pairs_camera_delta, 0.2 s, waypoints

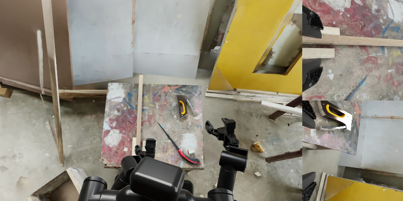R 387 112 1296, -16 -54 83, 98 -16 8, 82. L -42 281 1267, -13 -20 97, 98 9 15, 41. Camera 1379, 1 -37 -93

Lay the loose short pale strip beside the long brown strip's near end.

done
